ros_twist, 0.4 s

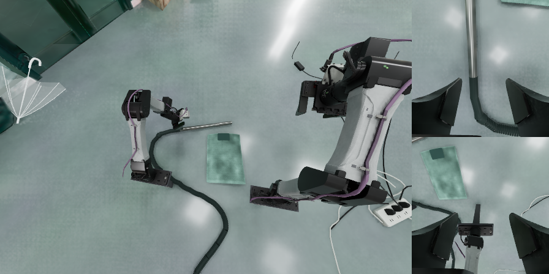R 276 -353 630, 44 2 -90, 0 -100 -2, 87. L 420 287 185, 22 -51 -83, -96 -28 -8, 76. Camera -91 -81 1105, 42 17 -89, 18 -98 -10

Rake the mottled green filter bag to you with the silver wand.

right_twist: {linear: {x: 0.000, y: 0.000, z: 0.000}, angular: {x: 0.00, y: 0.00, z: 0.00}}
right_gripper: {position: 0.087}
left_twist: {linear: {x: 0.001, y: 0.000, z: 0.000}, angular: {x: 0.00, y: 0.01, z: 0.00}}
left_gripper: {position: 0.076}
